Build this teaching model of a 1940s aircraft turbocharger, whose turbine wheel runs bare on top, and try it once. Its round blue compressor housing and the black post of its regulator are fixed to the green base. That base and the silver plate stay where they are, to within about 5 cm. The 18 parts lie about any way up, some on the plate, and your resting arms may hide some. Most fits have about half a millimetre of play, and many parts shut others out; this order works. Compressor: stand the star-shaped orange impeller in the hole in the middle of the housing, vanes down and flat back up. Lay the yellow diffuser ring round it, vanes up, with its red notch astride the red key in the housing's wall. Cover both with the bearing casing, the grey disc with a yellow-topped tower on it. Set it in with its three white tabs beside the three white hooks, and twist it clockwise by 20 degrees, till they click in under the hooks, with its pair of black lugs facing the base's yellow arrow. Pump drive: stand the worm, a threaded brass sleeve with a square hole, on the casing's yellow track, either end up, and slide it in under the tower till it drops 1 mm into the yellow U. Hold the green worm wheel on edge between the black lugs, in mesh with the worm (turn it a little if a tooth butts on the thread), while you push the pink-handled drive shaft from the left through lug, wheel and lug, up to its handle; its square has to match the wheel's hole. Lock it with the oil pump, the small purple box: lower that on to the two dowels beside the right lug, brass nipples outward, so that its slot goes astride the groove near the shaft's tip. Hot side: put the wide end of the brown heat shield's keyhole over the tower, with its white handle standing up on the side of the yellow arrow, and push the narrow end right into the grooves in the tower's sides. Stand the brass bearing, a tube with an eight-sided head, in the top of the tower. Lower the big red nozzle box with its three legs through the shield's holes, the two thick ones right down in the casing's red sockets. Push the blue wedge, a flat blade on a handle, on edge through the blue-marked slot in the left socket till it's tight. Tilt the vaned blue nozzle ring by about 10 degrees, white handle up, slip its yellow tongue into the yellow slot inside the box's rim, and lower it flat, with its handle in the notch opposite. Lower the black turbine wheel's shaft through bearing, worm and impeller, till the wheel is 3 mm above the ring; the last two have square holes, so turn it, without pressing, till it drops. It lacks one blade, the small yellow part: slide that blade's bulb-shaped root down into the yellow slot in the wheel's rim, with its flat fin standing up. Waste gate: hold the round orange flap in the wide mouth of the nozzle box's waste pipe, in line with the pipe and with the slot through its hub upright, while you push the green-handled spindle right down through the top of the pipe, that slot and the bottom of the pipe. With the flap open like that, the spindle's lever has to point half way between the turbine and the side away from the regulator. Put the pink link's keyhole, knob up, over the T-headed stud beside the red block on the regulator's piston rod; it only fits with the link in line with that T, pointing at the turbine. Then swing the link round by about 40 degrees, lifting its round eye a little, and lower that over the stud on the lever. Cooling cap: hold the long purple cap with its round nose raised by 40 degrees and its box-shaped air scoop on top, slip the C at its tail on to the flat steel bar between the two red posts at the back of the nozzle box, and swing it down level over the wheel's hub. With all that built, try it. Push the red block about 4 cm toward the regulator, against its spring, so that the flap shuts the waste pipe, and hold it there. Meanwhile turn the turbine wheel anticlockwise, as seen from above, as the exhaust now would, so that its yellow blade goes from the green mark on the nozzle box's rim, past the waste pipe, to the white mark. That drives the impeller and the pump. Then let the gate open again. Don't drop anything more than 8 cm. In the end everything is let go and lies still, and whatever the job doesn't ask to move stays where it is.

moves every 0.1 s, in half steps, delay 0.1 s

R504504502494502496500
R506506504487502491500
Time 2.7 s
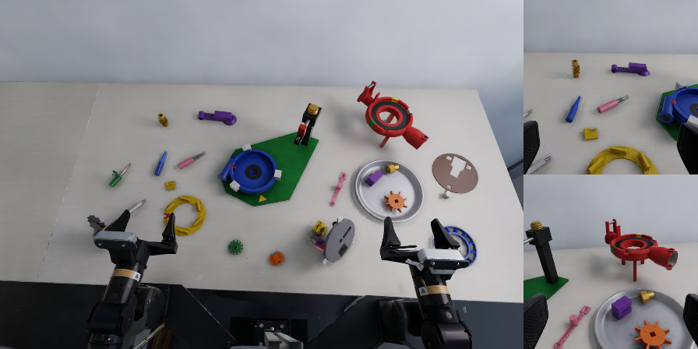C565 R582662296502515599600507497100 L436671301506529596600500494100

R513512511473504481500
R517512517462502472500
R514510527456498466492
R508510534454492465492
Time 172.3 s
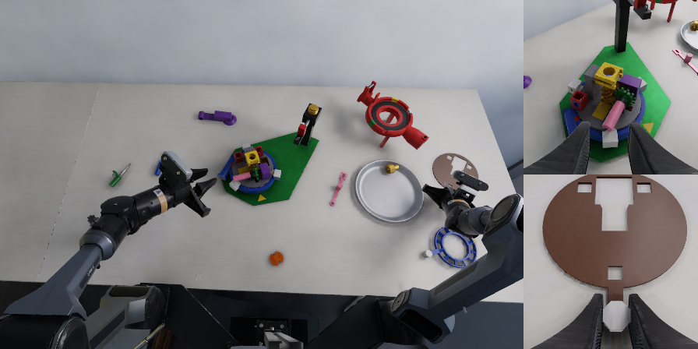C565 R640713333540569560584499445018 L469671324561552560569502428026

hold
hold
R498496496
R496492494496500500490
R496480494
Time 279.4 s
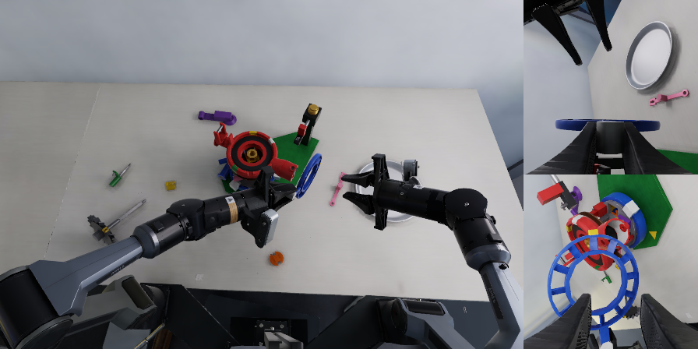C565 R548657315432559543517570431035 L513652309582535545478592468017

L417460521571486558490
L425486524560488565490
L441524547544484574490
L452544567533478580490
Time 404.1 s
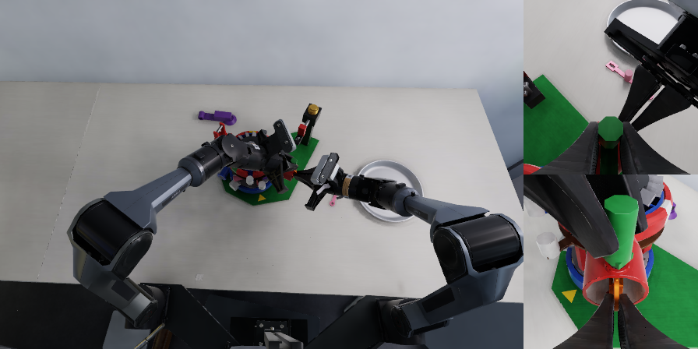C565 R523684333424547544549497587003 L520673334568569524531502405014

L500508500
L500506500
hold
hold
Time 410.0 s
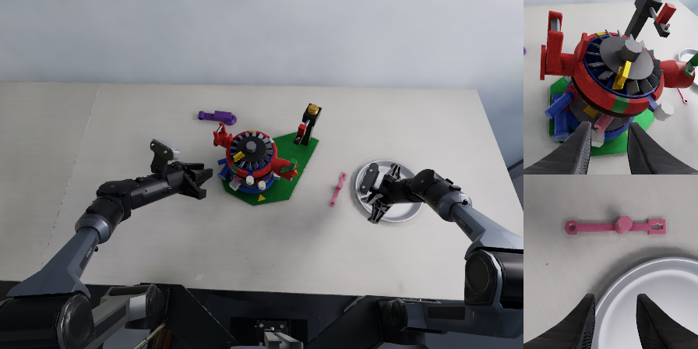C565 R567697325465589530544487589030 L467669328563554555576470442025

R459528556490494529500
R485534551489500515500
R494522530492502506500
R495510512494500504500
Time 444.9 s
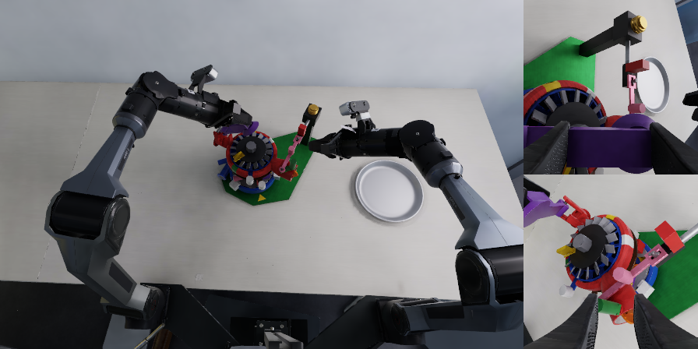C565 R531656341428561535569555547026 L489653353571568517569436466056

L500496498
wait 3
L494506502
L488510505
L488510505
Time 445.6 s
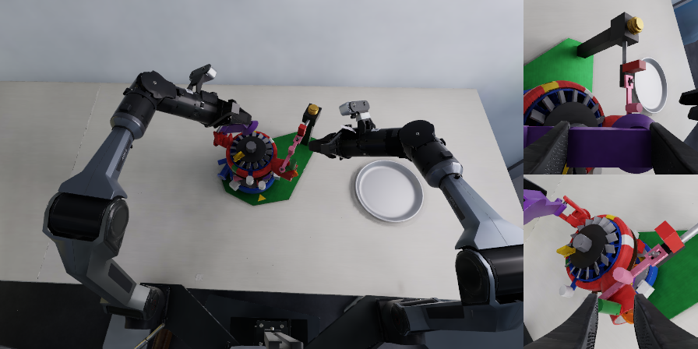C565 R531656341428561535569555547026 L488652353572567518569436465056

L494508502
L498506500
L500506500
L500506500
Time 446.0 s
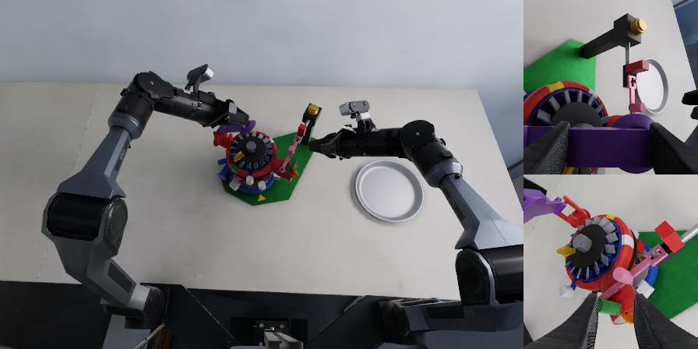C565 R531656341428561535569555547026 L487653353572567518569436465056

L500506500
L500506500
L500506500
L500504502
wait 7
L498500502502500502490
L496500502
L494502504
L492504504
L492506504
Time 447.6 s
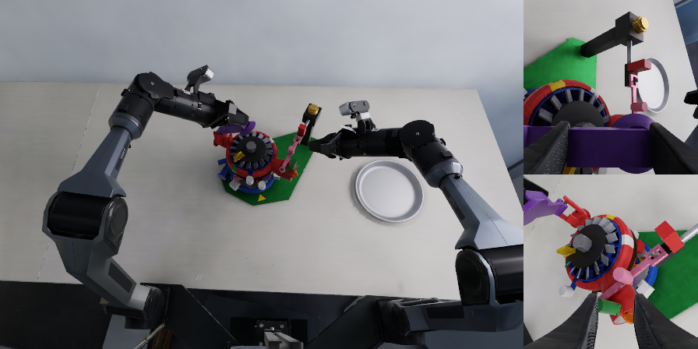C565 R531656341428561535569555547026 L486653353572567518569436465056

L492508504
L494508504
L496506502
L498504500
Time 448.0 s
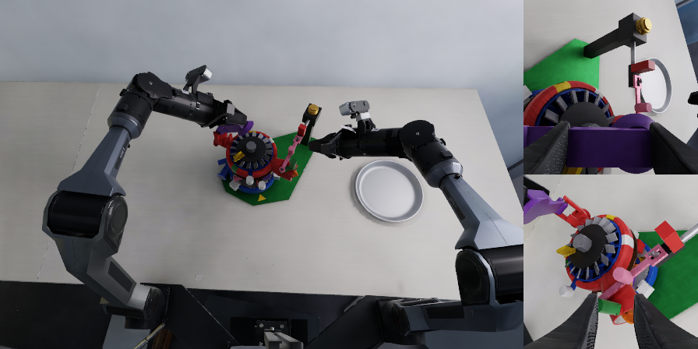C565 R531656341428561535569555547026 L486654354571568518569437465056

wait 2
L496506502
L492510504
L490512505
L488512505
L494508502
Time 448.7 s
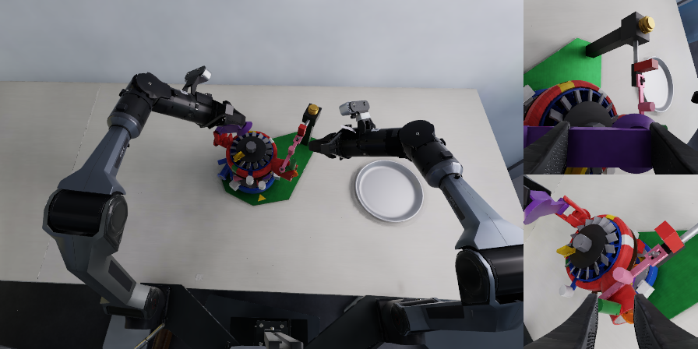C565 R531656341428561535569555547026 L484655354571568518569437465056

L498506502
hold
hold
hold
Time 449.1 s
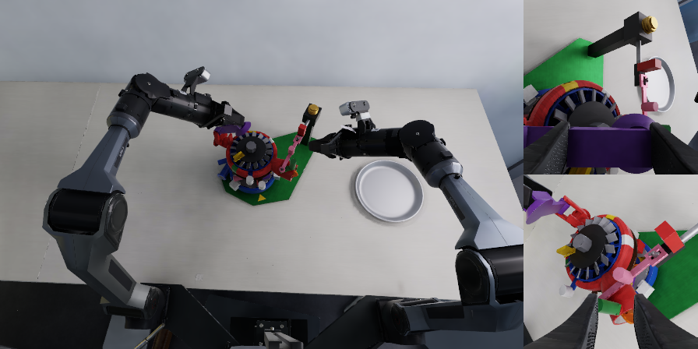C565 R531656341428561535569555547026 L484656354571568517569437465056

hold
L500508504505496510490
L498514508509492520490
L500516506514492527490
L504520502518494533490
L502520500518496535490
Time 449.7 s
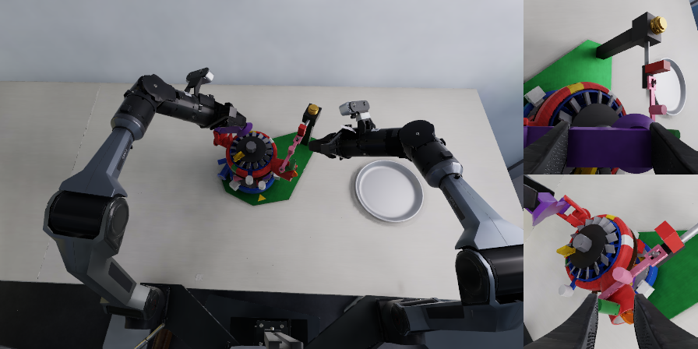C565 R531656341428561535569555547026 L485657354564574522575446463056

L502520502518496537490
L502520500516496533490
L502518498516498527490
L502510496509500518490
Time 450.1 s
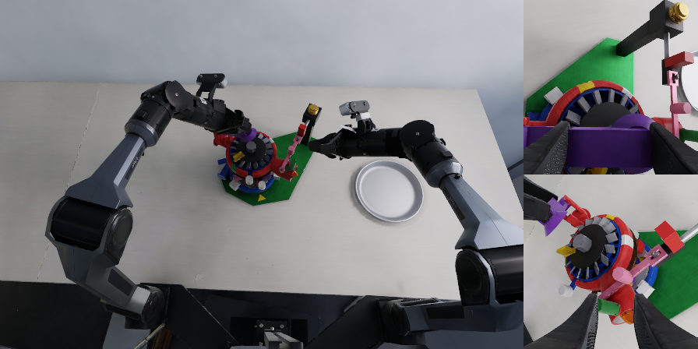C565 R531656341428561535569555547026 L487660353552581528582460459056

L504506494505502510490
L500504496
hold
hold
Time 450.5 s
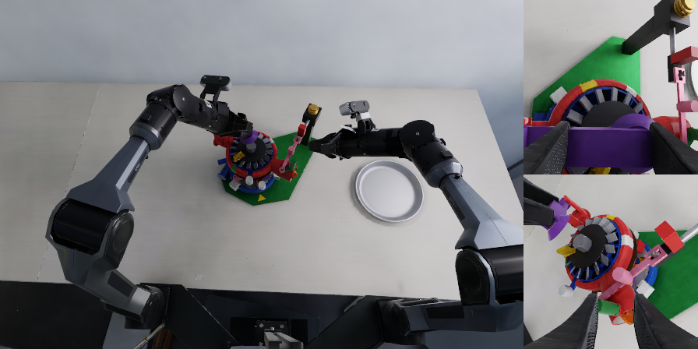C565 R531656341428561535569555547026 L488661353549582529584465458056

hold
hold
hold
hold
hold
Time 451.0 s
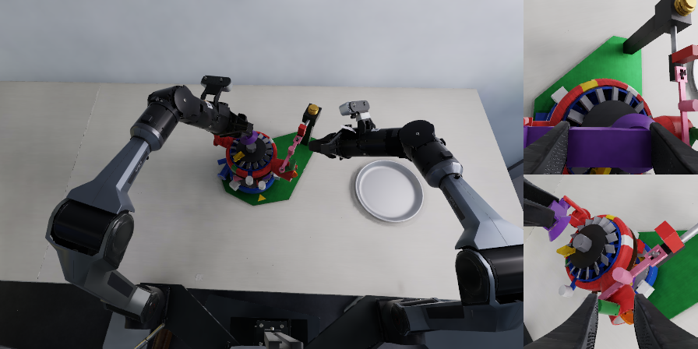C565 R531656341428561535569555547026 L488661353548582529584466457056

hold
hold
hold
L498506504504498508490
L496512508509494518490
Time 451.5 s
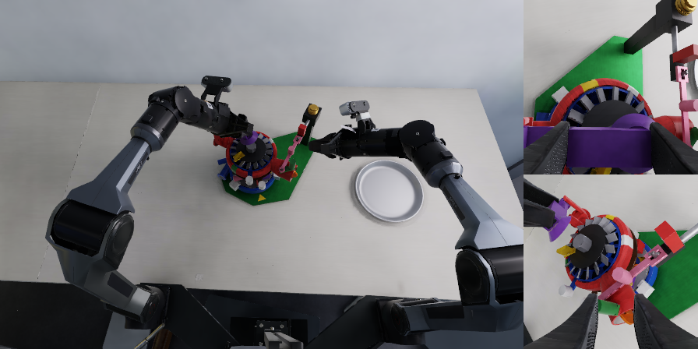C565 R531656341428561535569555547026 L488661353547583530584467457056

L496518508516494527490
L498520508518494531490
L502520504518496531490
L502520502516498529490
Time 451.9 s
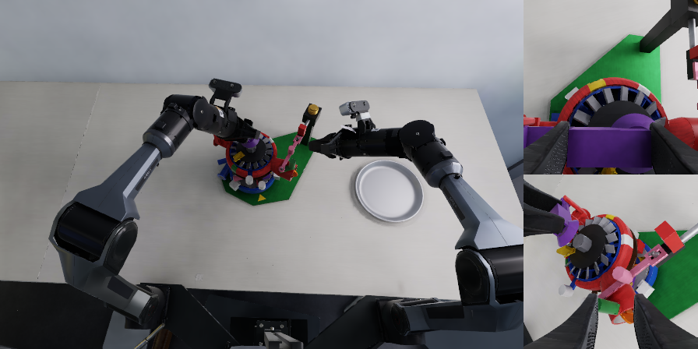C565 R531656341428561535569555547026 L489665352533587538589485456056

L502516500511500523490
L502514498507502518490
L502508498502502508490
L502506500
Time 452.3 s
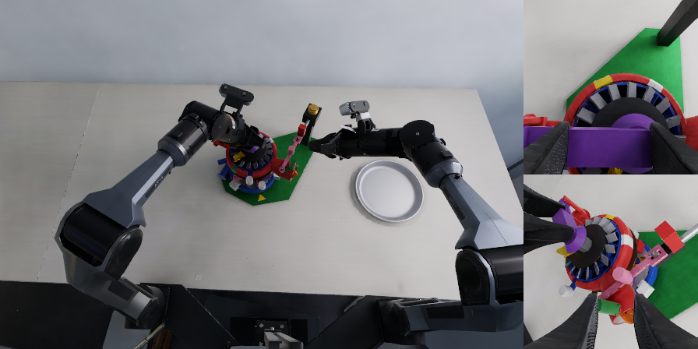C565 R531656341428561535569555547026 L489667352524588542589498455056

L502504500
L502504500
L502504500
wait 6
L502502500500500500514
L500502500500500500512
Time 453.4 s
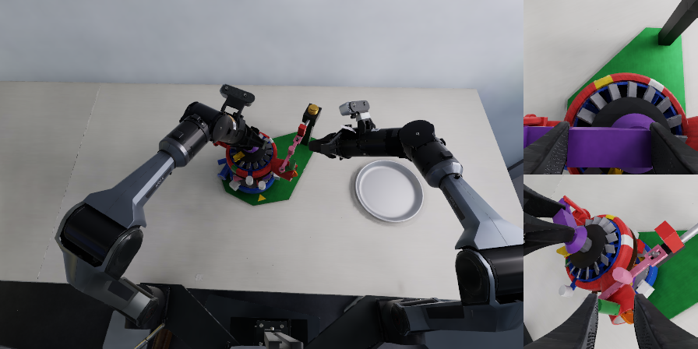C565 R531656341428561535569555547026 L489667352524588542589498455059

L500502502500500500508
L502496504
L502494504
L502492504
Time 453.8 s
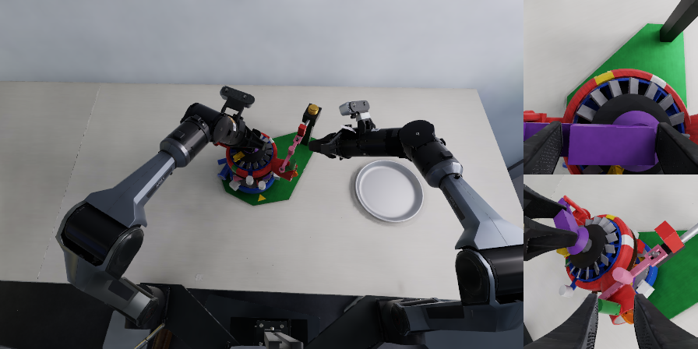C565 R531656341428561535569555547026 L489668351523588541589497455067

L502492504
L502494504
L500490498
L498488492500502500500
L491476484498502502500
L485462477
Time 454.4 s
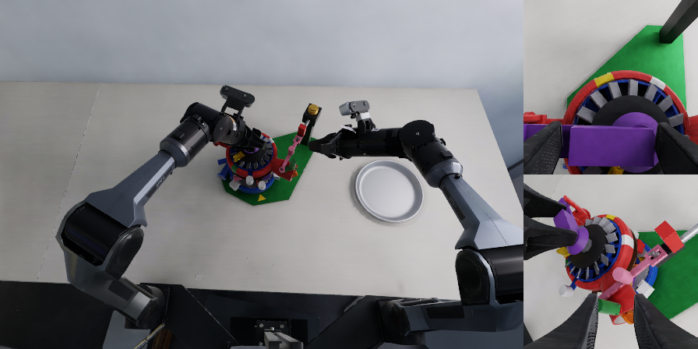C565 R531656341428561535569555547026 L489668351523588541589498455067

L483454477
L485452479
L489464489502500498500
L494476494
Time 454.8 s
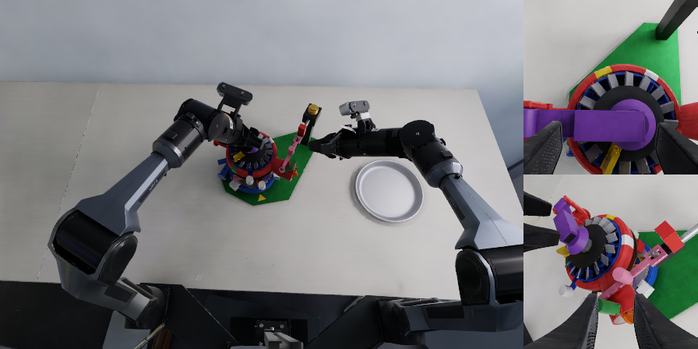C565 R531656341428561535569555547026 L488662348523588541589498454067

L494484498
L496488498
L494490496
L494492496
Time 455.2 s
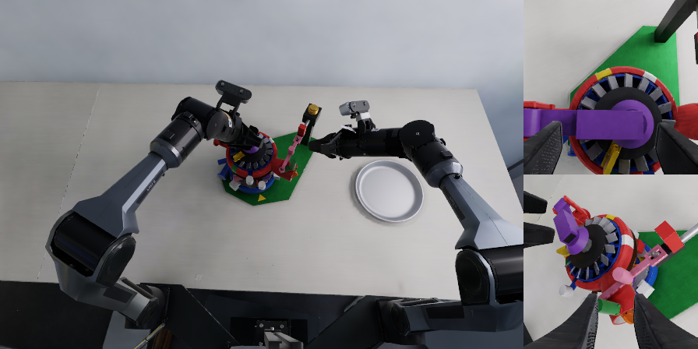C565 R531656341428561535569555547026 L488661349523588541589498454067

L494492496
L496492496
L496492496
L498494498
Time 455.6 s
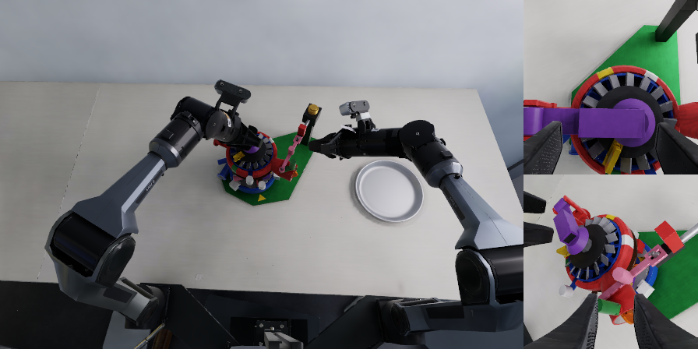C565 R531656341428561535569555547026 L487660348523588541589498454067

L500496498
hold
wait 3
L480498495500490494494
L461498490495480490494
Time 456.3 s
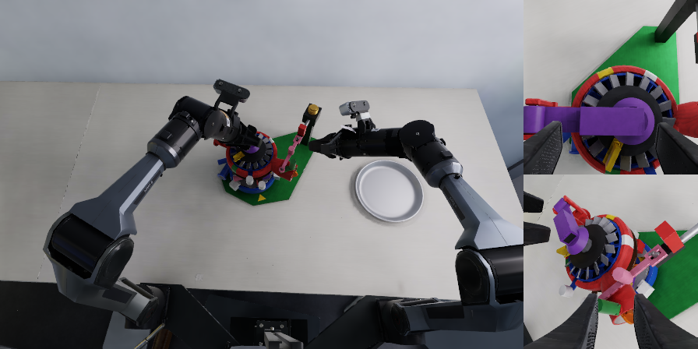C565 R531656341428561535569555547026 L486659348524588541589497455064

L414500473489460481481
L379502459484446473484
L358508438482432467475
L356512426482426463482
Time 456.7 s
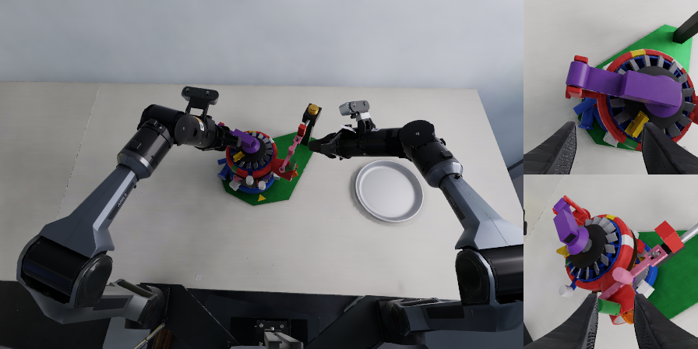C565 R531656341428561535569555547026 L469658341523588541597483481037

L388530430473424455474
L421544440467424448482
L477568475455428440486
L516582501444432433494
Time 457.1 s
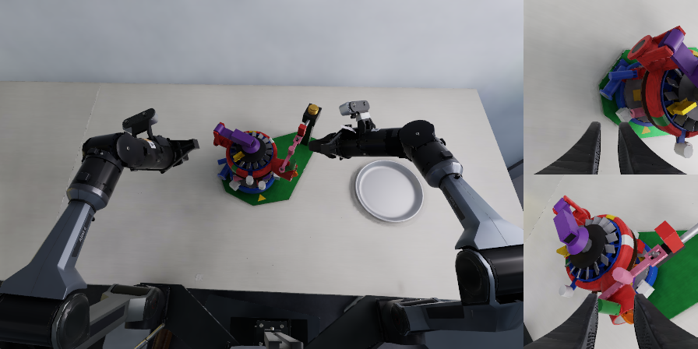C565 R531656341428561535569555547026 L453663332529587539587459528006

L537592524438434431494
L542598534434434432500
L538598536432432434500
L534596538432432436500
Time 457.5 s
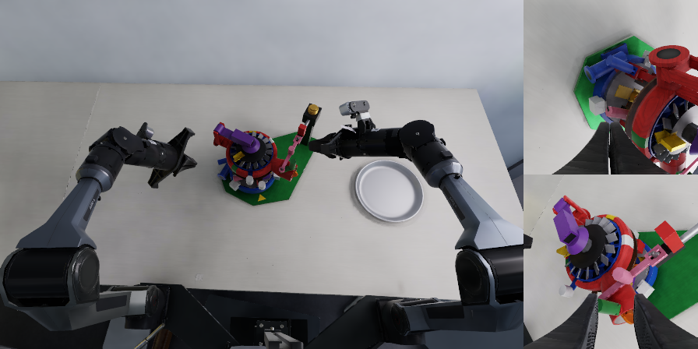C565 R531656341428561535569555547026 L459677337550583525549449571000

L526592543432430438500
L521590547433428442500
L513590547435426446500
L509592546435428448500
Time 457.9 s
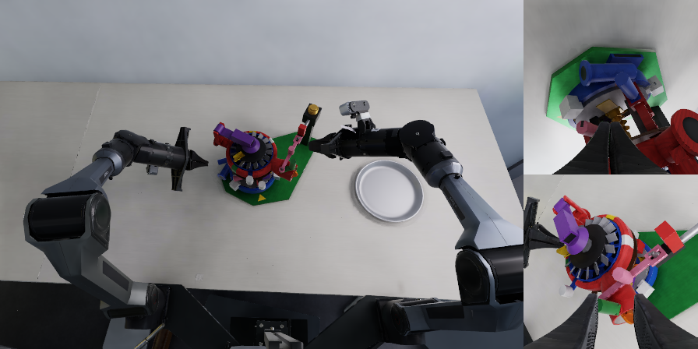C565 R531656341428561535569555547026 L462691345567572521500472596000

L508582538448440459500
L510570530458454470500
L513546515477476483500
L516528503488494493500
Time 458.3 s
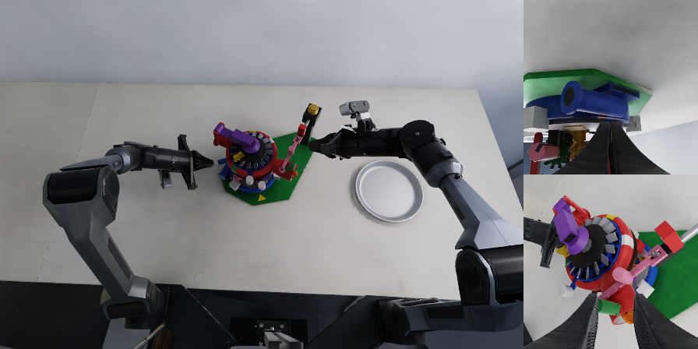C565 R531656341428561535569555547026 L463702351573564525469498595000

L512518497494500498500
L510514495
L510514491
L508514492
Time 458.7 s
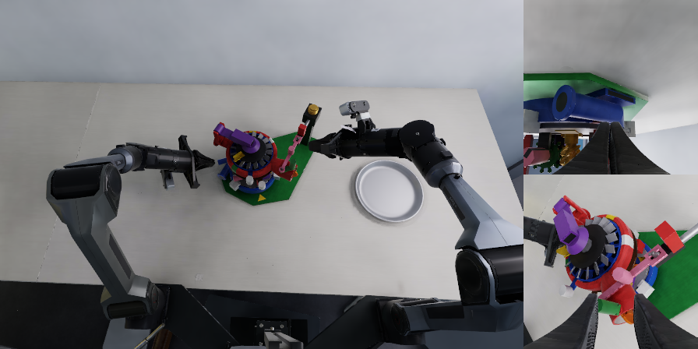C565 R531656341429561535569555547026 L464703351573564525469498595000

L508514492
L508514492
L506512494
L504508496
L502504496
hold
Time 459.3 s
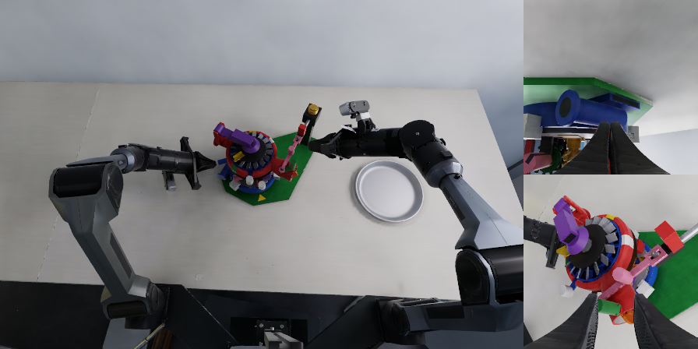C565 R531656341429561535569555547026 L464704351573564524469500595000

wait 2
L504502500
L508500502
L512500503
L514500503
L512500505
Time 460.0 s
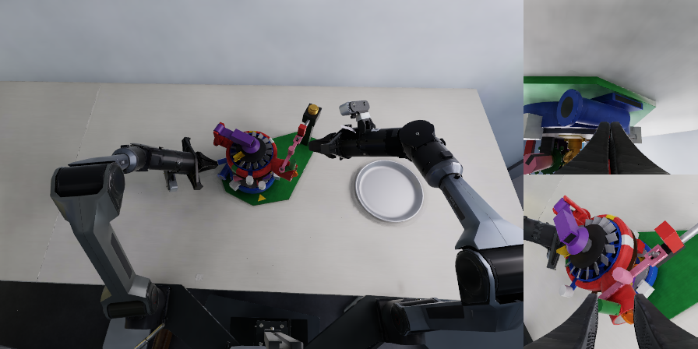C565 R531656341429561535569555547026 L466705351573564523469501595000

L510498507
L510498507
L508496508
L506496508
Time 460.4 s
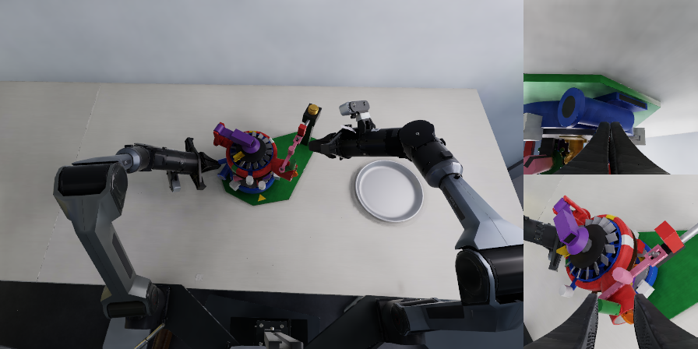C565 R531656341429561535569555547026 L468705351573564523469501595000

L504494508
L504494506
L504494506
L504494506
L504494506
L504494504
